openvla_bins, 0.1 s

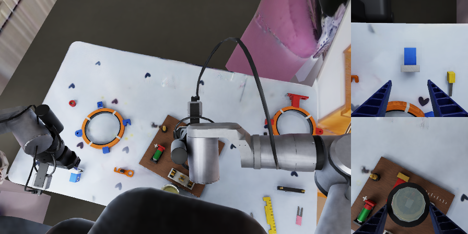R 59 51 769, -2 -15 99, 100 -2 1, 60. L -378 177 804, -5 57 82, -98 -18 7, 55. Camera 915, 0 -37 -93

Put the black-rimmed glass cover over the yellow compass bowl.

128 128 129 128 128 128 44 128 128 128 128 128 128 138
